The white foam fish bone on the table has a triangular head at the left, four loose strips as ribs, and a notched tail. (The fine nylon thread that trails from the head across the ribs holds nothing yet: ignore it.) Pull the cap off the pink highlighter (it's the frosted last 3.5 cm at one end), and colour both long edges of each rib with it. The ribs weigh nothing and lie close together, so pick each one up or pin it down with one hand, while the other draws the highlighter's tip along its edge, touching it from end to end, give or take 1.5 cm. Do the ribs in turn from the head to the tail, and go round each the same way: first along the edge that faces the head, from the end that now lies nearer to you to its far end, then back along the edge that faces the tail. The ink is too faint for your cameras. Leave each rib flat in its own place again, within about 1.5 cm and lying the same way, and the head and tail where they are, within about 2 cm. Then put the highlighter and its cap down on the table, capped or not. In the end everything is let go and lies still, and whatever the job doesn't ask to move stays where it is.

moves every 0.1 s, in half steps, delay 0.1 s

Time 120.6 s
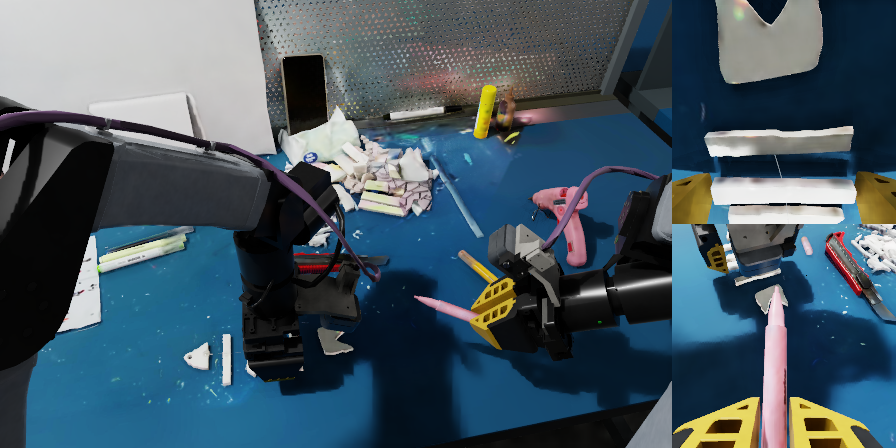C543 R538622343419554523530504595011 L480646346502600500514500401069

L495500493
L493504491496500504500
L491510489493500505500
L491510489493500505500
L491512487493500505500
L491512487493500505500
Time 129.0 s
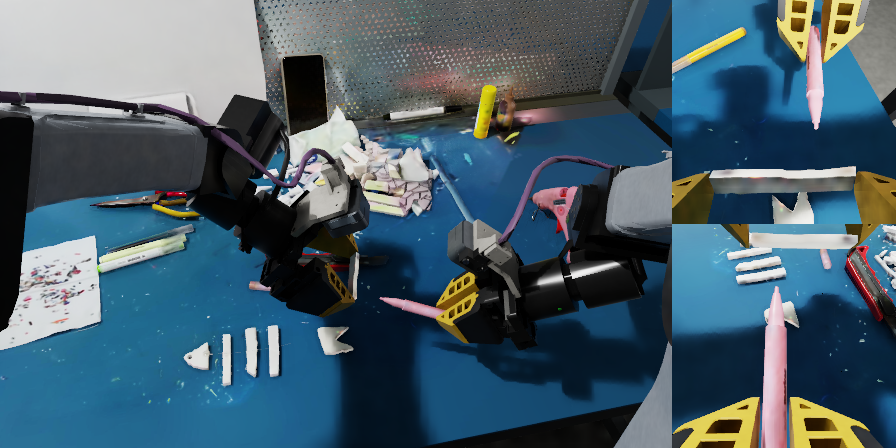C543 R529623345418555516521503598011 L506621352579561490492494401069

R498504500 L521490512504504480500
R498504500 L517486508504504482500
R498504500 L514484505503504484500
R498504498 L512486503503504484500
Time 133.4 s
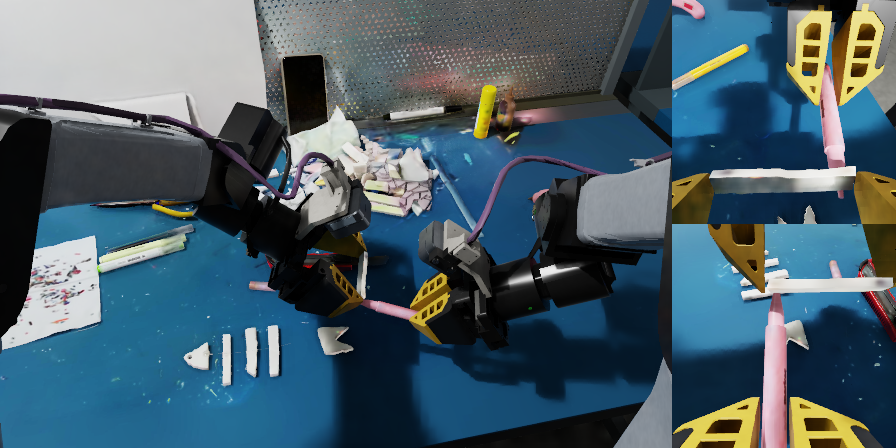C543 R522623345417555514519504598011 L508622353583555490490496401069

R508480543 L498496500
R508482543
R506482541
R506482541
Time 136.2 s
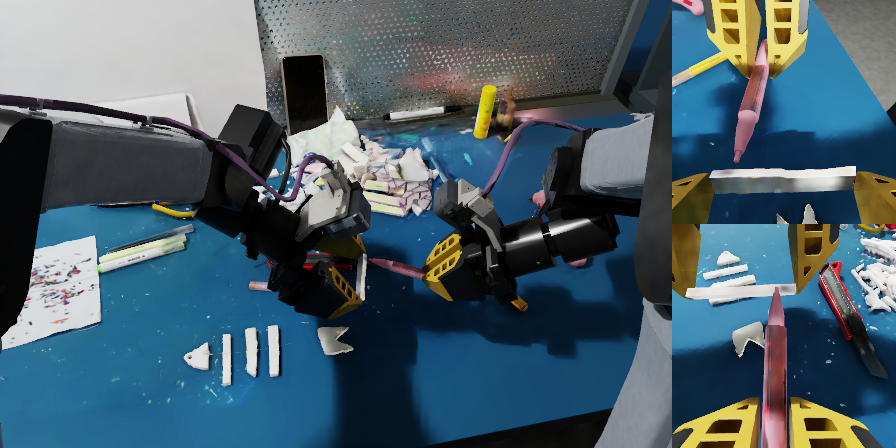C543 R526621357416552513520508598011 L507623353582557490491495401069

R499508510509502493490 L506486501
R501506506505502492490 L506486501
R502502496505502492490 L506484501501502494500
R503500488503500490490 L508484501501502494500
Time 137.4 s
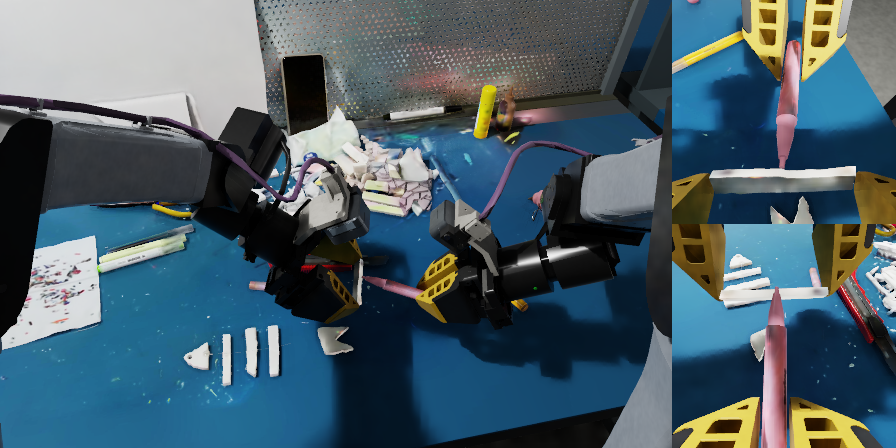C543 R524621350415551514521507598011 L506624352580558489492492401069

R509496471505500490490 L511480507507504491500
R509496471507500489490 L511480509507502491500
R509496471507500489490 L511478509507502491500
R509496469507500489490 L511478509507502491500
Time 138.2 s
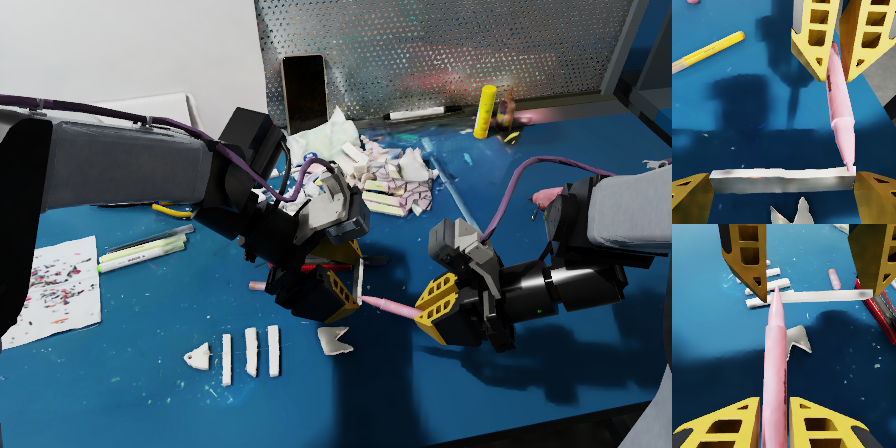C543 R523621343415551515521505598011 L507624351581558489491493401069

R571488496503500490490 L492480503505498507500
R568496498501496492490 L476480498504496522500
R561510493499490488490 L459484492505492537500
R559514491498488482490 L451490492504490545500
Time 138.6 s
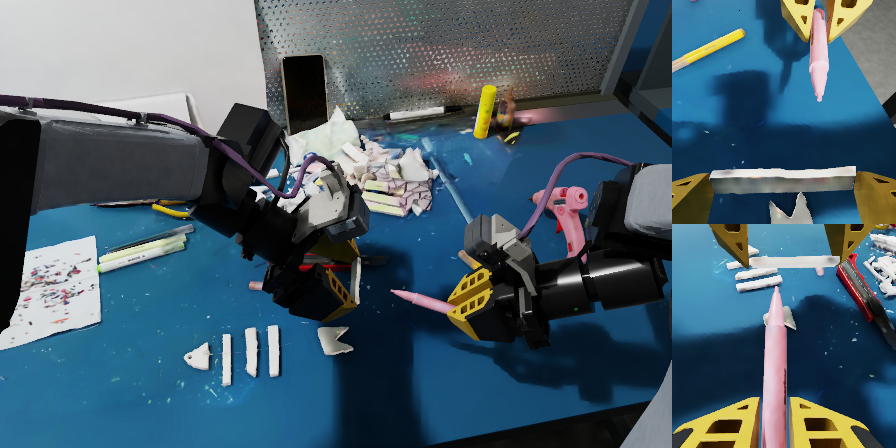C543 R534621344416552518523504597011 L504622351577564491494493400069

R546536498498486476490 L446504493503490551500
R536556501497486472490 L444516493501490552500
R524572504495486469490 L449528491501490554500
R521580512497486466490 L453534492501488556500
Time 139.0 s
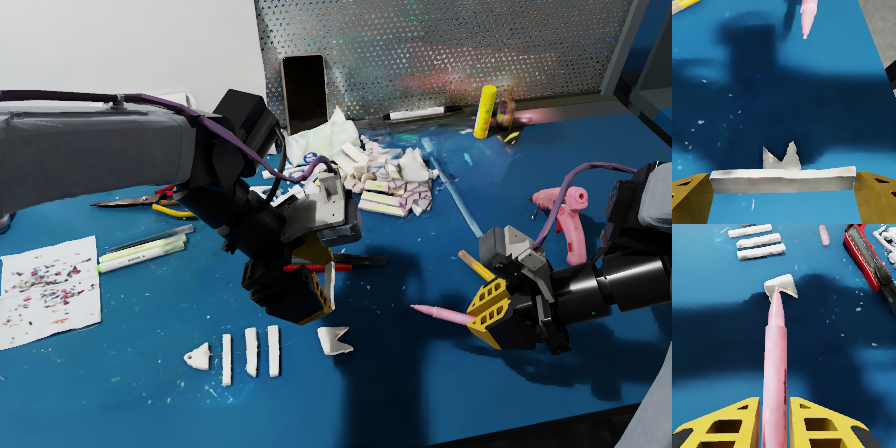C543 R539628345420559513520505598011 L495624349560580494500493400069

R515574511501488470490 L458536494503488556500
R511572507498492476490 L462538499503486554500
R514562503498498482490 L465542505501484554500
R512554501497500486490 L469548509501482556500
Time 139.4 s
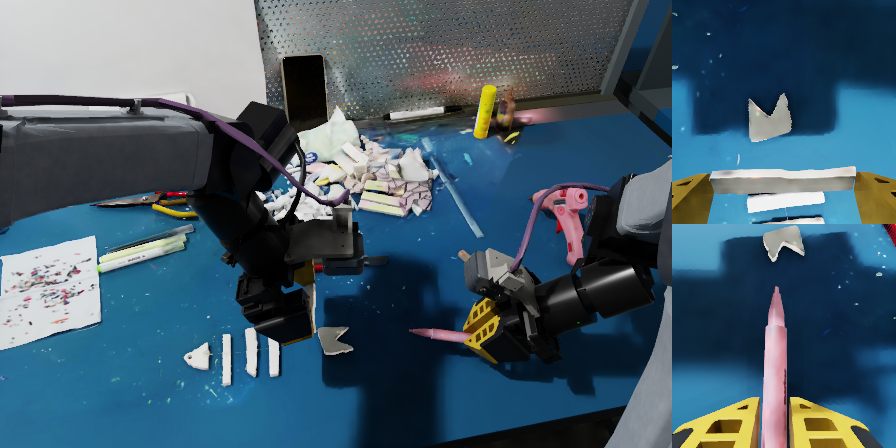C543 R539638346425566509515503599011 L490630346538592497504495400069

R510536501499500488490 L473556512499480558500
R510522501499500490490 L475570510497480558500
R508512501497500492490 L475562506496482546500
R508510499497500494490 L477554506497484538500
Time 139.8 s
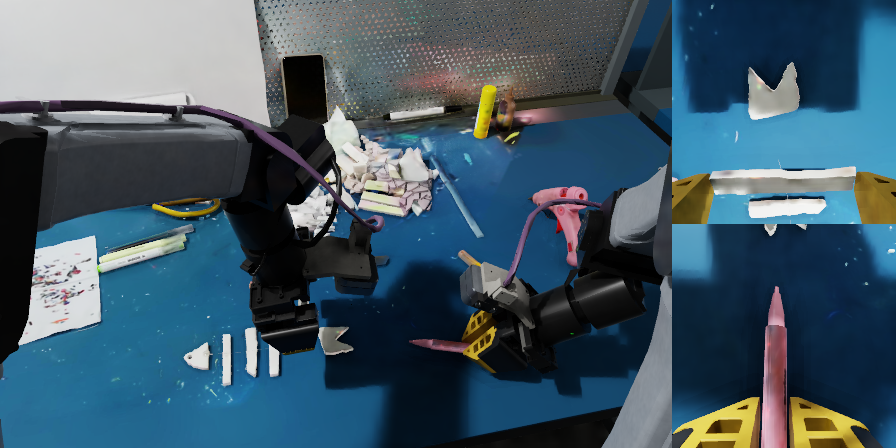C543 R539641346427567510515501599011 L488636346517599500510498401069

R506508497495500493490 L481544510497486530500
R506508497495498493490 L487546509498488526500
R506508497495498493490 L489546507496490524500
R506506497495500493490 L491542505496492520500
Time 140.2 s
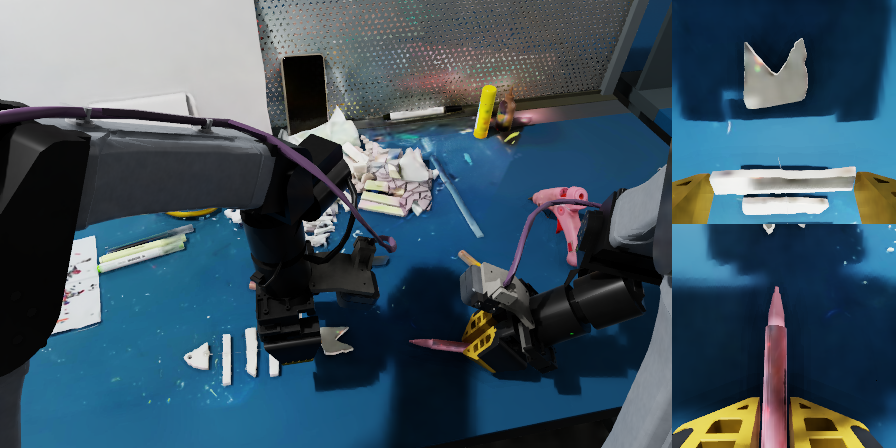C543 R539641346427567510515501599011 L486639346507600500515499401069

R506506497495500493490 L493540507497494514500
R506504497497498494490 L495538508499494512500
R506504497497498494490 L497540508499496510500
R506504497497498494490 L497542508499496510500
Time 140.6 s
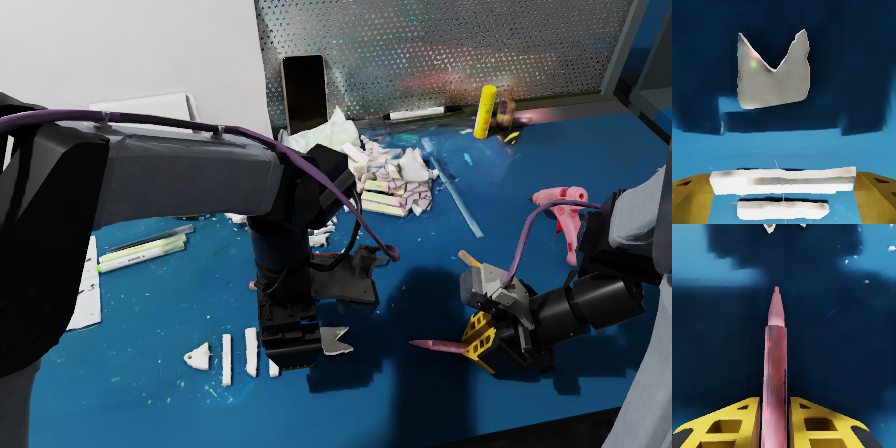C543 R539642346427567510515502599011 L485641347505600500516500401069

R506504497497500494490 L497540506497496510500
R506504497497498494490 L496538504497496510500
R506504499497500494490 L496536502497496510500
R506504499497500494490 L496534502497496508500
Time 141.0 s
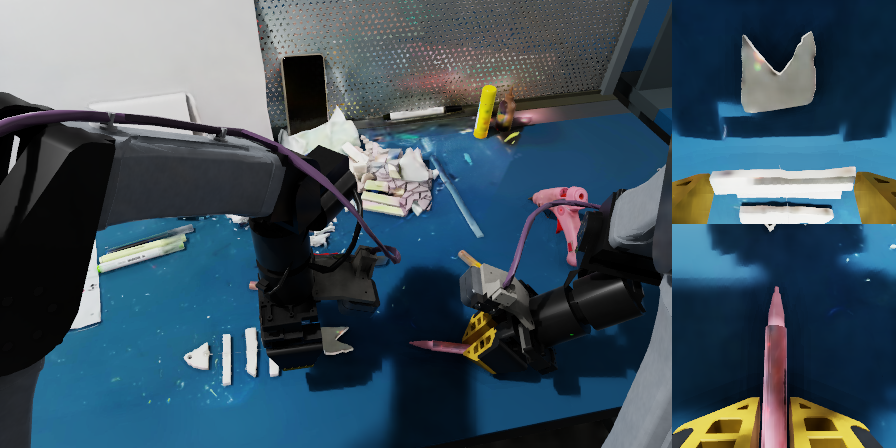C543 R539642346427568510515502599011 L486641347505600501516500401069

R504504498497500494490 L496534502497496508500
R504502498496500496490 L494534501497496510500
R504502498496500496490 L494534499495496510500
R504502498 L494534499495496510500
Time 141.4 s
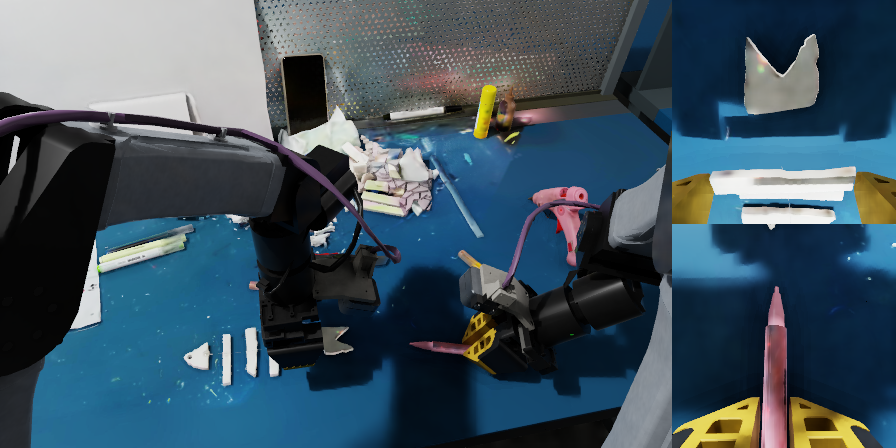C543 R539642346427568509515502599011 L486641347505600501516500401069

R504502498 L494534499495496510500
R504502498 L494534499495496510500
R504502498 L494534499495496510500
R504502498 L496528502497498508500
L498514504
L501502506
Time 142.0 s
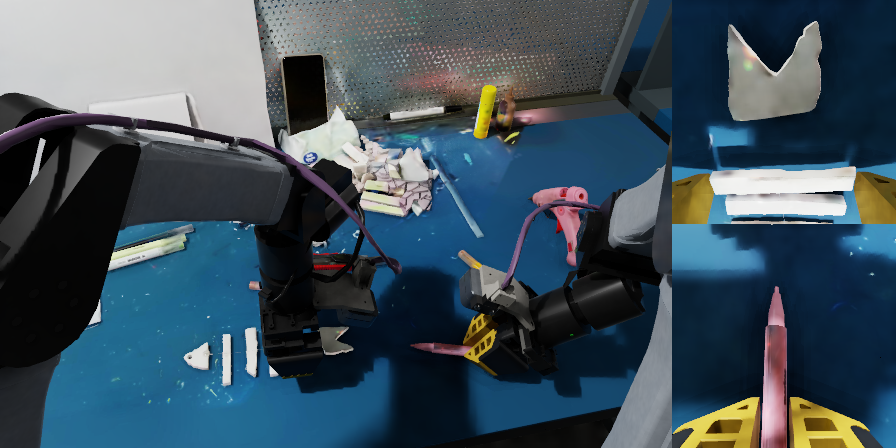C543 R540642346428569509515503599011 L485646346501600498517498401069

L503498506
L502498504
L502498504
L502498504
L502498504
L502498504
L502498504
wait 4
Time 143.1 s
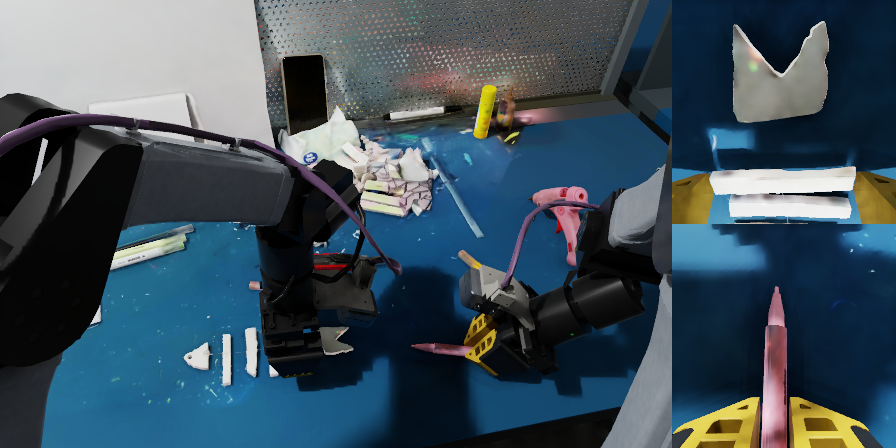C543 R540642346429570509515503599011 L485646347501600499517499401069

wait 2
L502502500
L502508500498500502500
L500514498
L498518496494500503500
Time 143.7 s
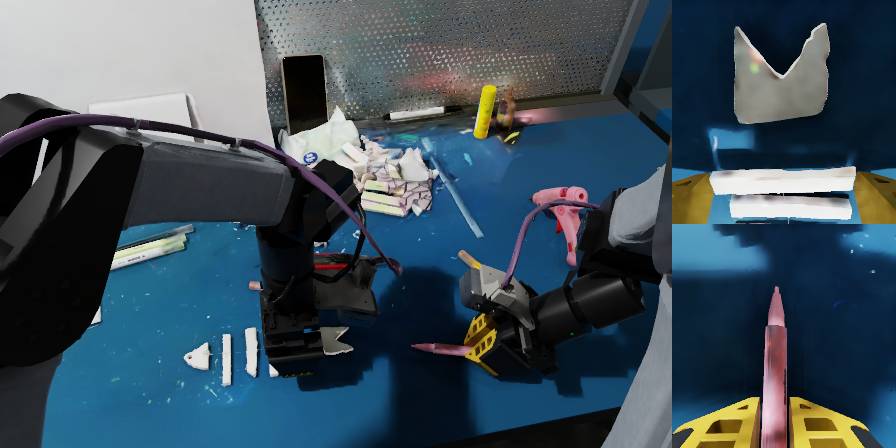C543 R540642346429570508515503599011 L485646347500600499517499401069

L498520496494498503500
L496520496494498503500
L497520494494498503500
L500500500500500500500
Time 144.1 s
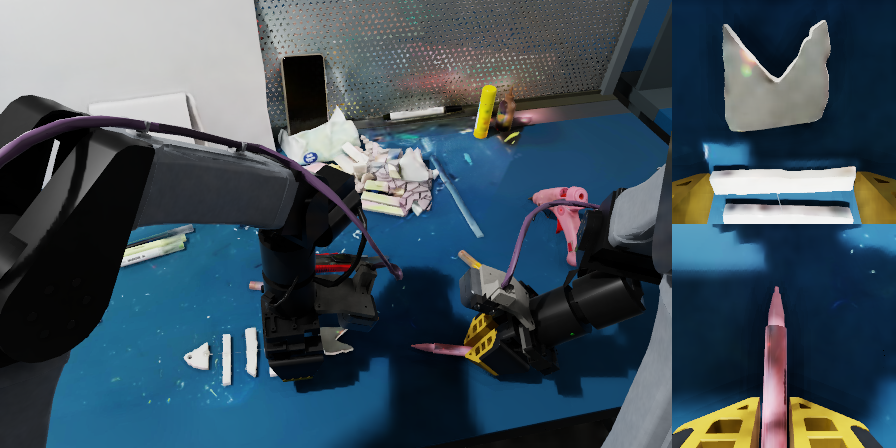C543 R540642346429570508515503599011 L485648347500600498517498401069

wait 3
R500502500 L500488500500500500514
R500506502 L500478500500500500512
R500510500 L500468500500500500507
R500512500 L500458498
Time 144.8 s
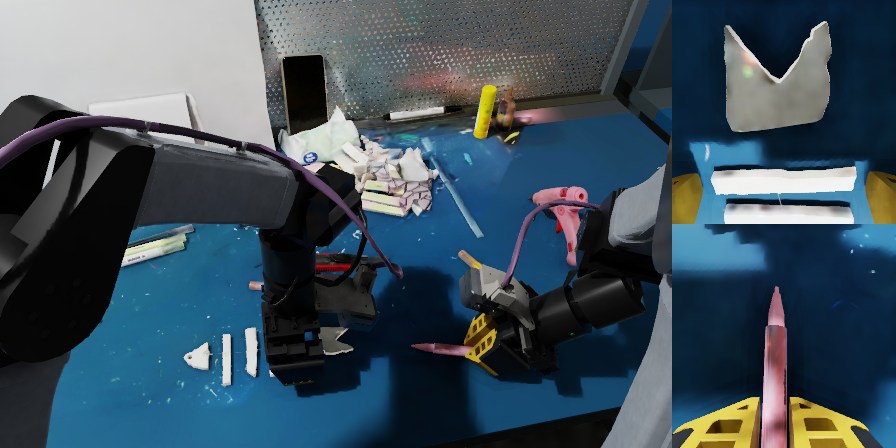C543 R540642346429570508515503599011 L485647347500600498517498401080

R500514500500500498516 L492436495
R500512502500500498516 L487416493
R502502502500500498516 L472398497
R502490502 L458384500
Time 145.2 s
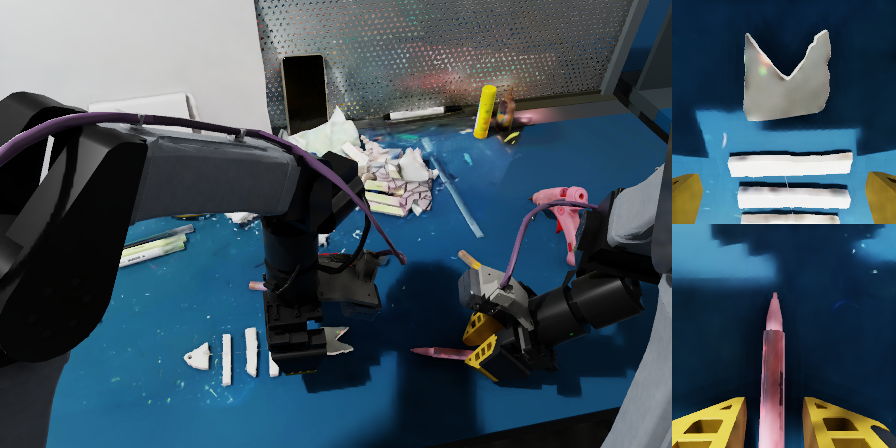C543 R540643346429570508514504599026 L485641348499600498517498401080

R502486502 L452392500
R504460500 L425398503
R504434500 L405402506
R510414501504500498506 L395414505496506502504
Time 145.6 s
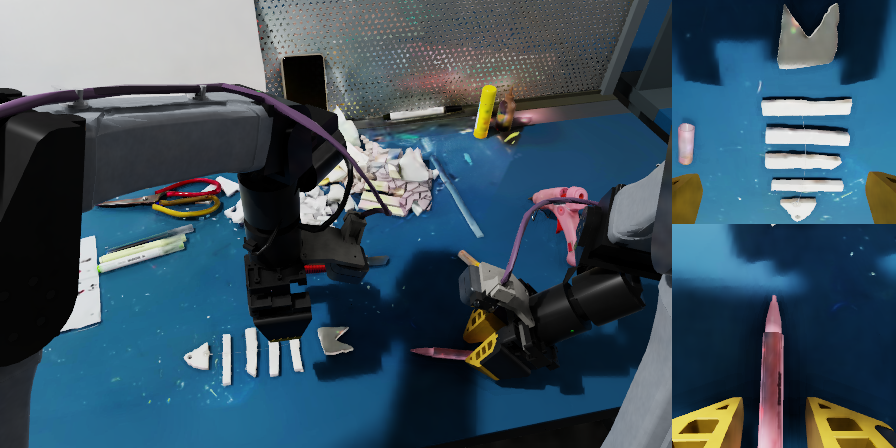C543 R540640346429570507514505599028 L478629351500600498520498402080

R514404497504500498506 L397420507498508502500
R515418489 L416432500498510502500
R520430484500498500510 L426442497498512500500
R526440482500498500510 L434448496500510500500
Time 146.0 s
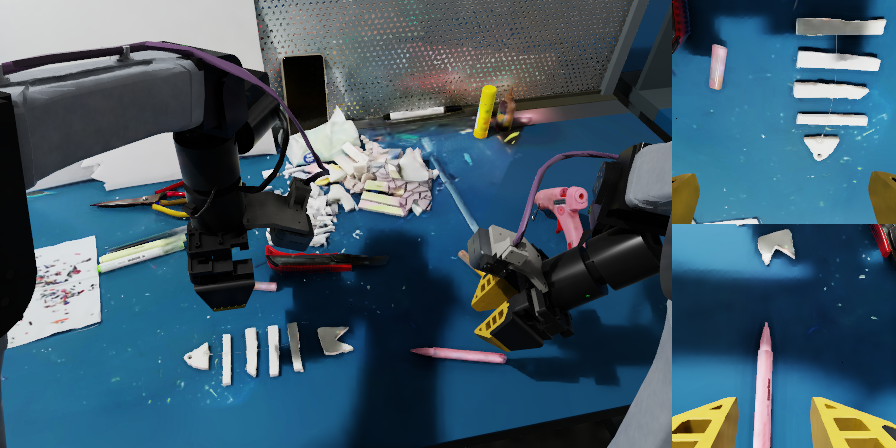C543 R541627347429570508515504599037 L464623355499600497521497402083

R529446485502498500506 L438452494500510500500
R523454486 L450452496502508498500
R521462486504496498508 L458452494502508498500
R519470488506496499508 L463454493502508498500
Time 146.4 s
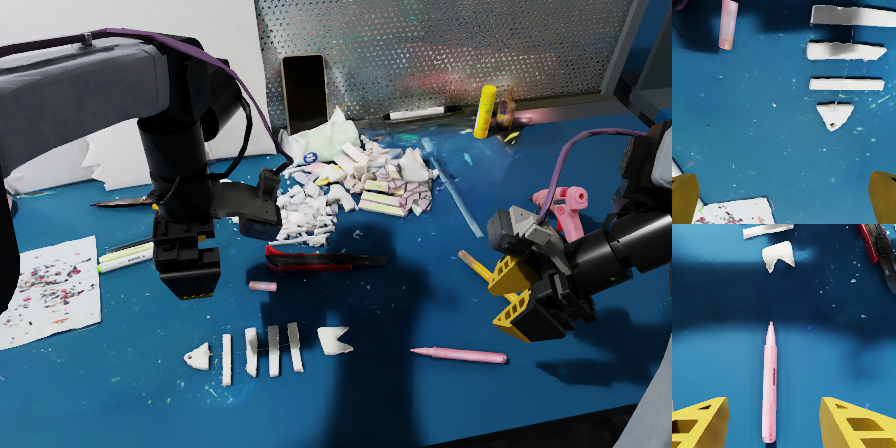C543 R545622347428569507515506599044 L457621357499600496520496402083

R521474490506498499500 L467456491502508498500
R521476490506498499500 L471460491502508498500
R519478492506498497500 L473460490502506498500
R519480494506496497500 L473460492502506498500
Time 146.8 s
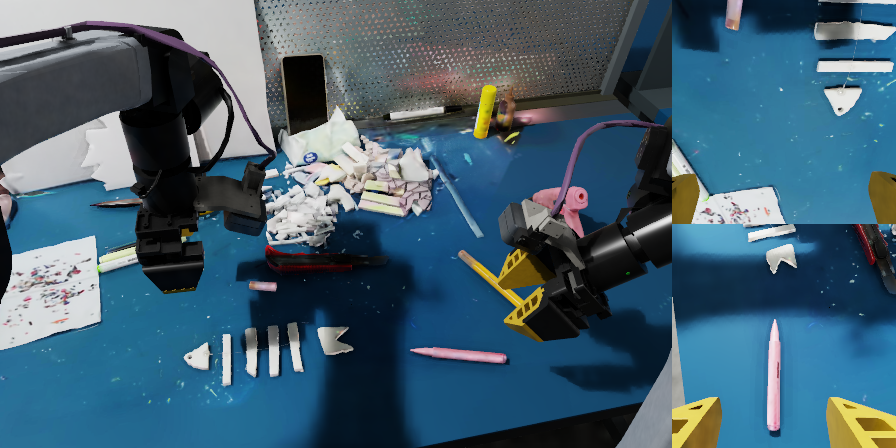C543 R547619346428569507515506599050 L453620358499600496519496402083

R519482494506498497500 L473460492
R517484493506498499500 L477462490
R515488493506498499500 L483466486
R511490493506498499500 L487468485
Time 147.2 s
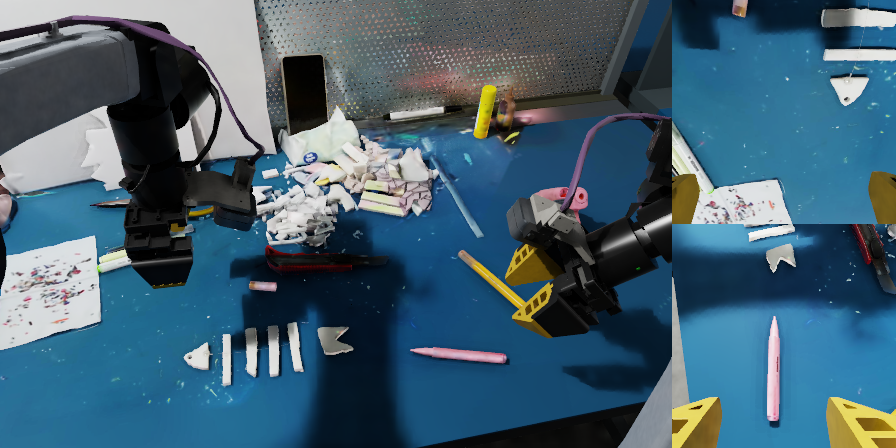C543 R548617346428569507515506599050 L451619359499600496519497402083

R509492495506498499500 L489468485
R509492495506498499500 L489468485
R508492497506498499500 L489468485
R508492497 L491470487
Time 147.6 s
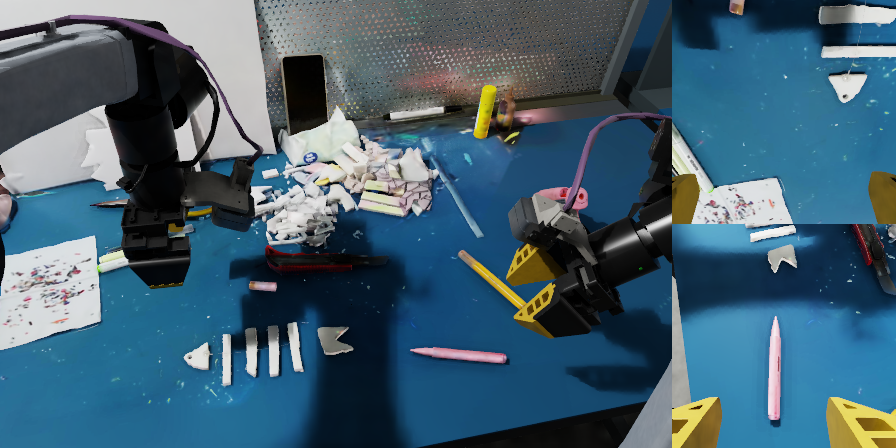C543 R548617346428569507514505599050 L450618358499600496517496402083

R508494497 L495476491
R508494497 L498488496
R508494497
R508494497
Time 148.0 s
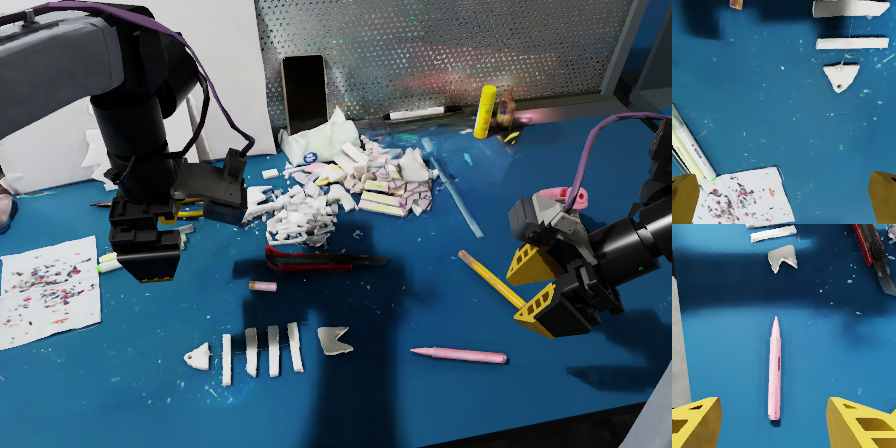C543 R548617346428569507514505599050 L449615357499600497516497401083

R508494497
R506494497
R504494496
R502494498
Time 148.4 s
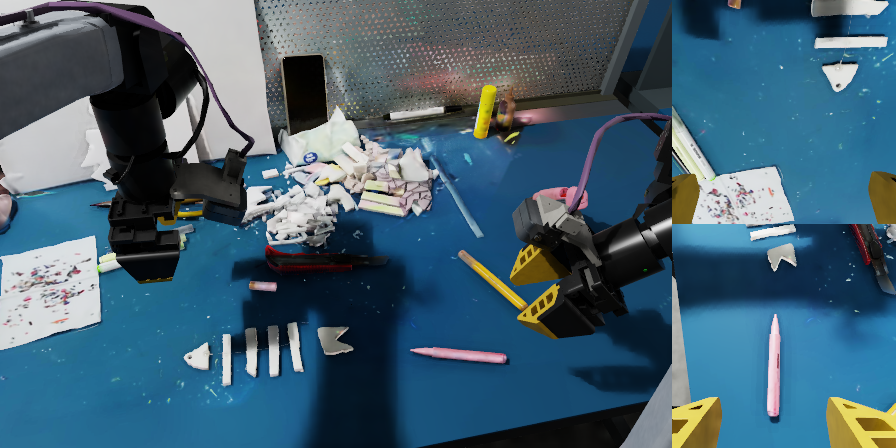C543 R549617346428569507514504599050 L449615357499600497516497401083

R500494498
R500496500
R500496500
hold
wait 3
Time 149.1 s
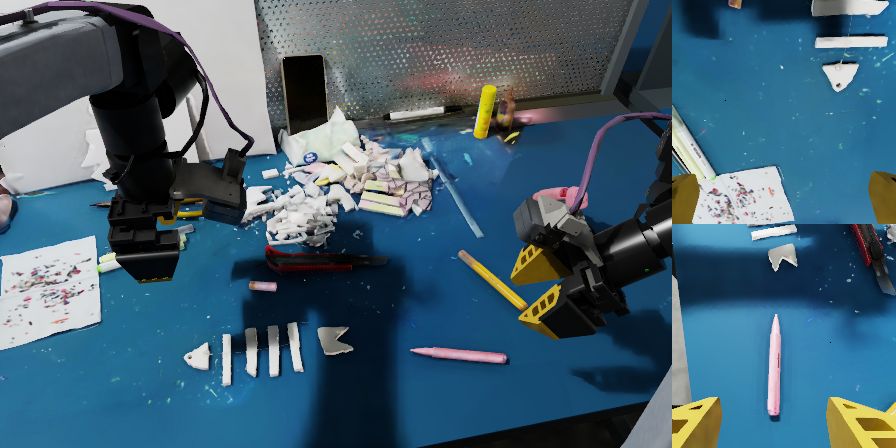C543 R549617345428569508514503599050 L449615357499600497516497401083

hold
hold
hold
hold
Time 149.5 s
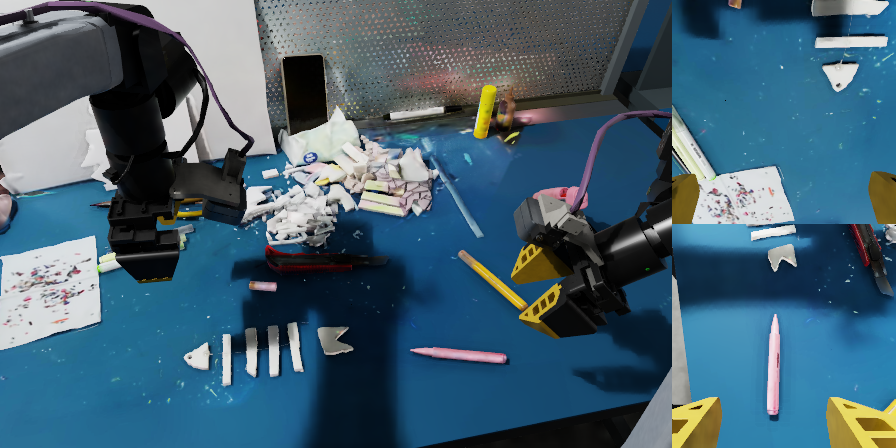C543 R549616345428569508514503599050 L449615357499600497516497401083

hold
hold
hold
hold
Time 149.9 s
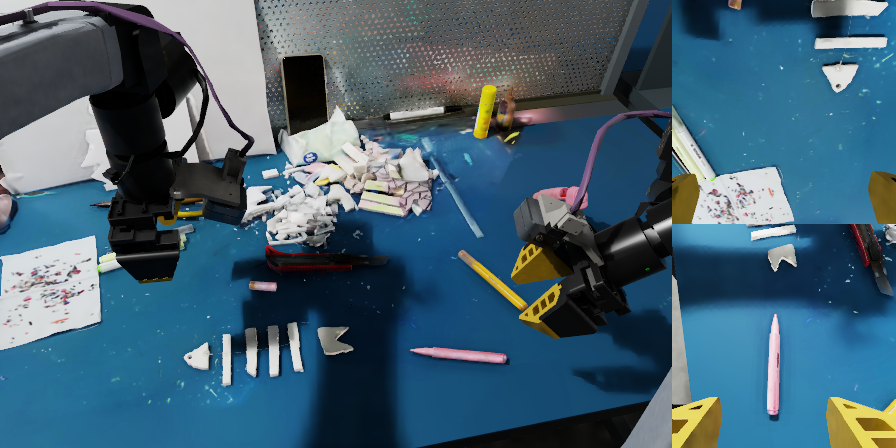C543 R549616345428569508514503599050 L449615357500600497516497401083

hold
hold
hold
hold
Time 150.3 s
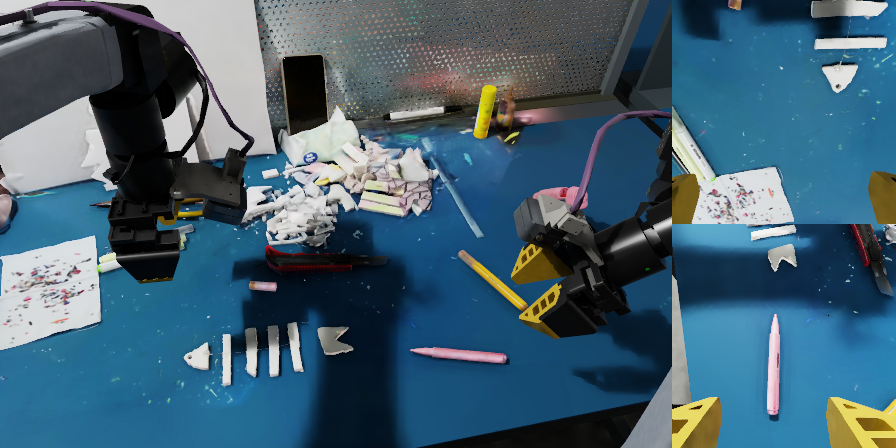C543 R549616345428569508514503599050 L449615357500600497516497401083

hold
hold
hold
hold
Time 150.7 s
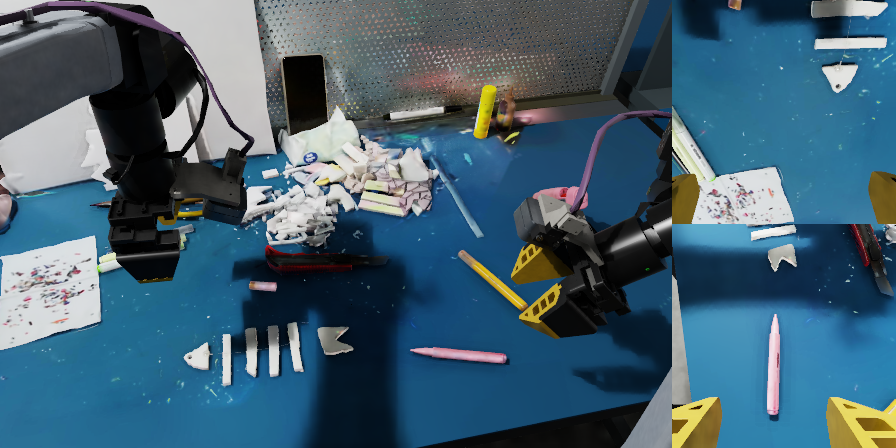C543 R549616345428569508514503599050 L449615357500600497516497401083

done
